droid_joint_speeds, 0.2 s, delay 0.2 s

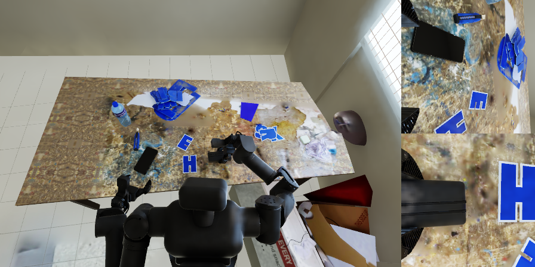R joints -36 -34 49 -103 23 43 81, 427 -102 29, -4 34 -94, 100 9 -1, 62. L joints 59 10 47 -159 29 47 -29, 255 340 154, 76 -20 -61, -24 -97 2, 105. Camera -82 0 1311, 47 1 -88, 1 -100 -1

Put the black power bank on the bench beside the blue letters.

[0.00, 0.00, 0.00, 0.01, 0.00, -0.01, -0.01, 0.80, 0.00, 0.00, 0.00, 0.00, 0.00, 0.00, 0.00, 0.00]
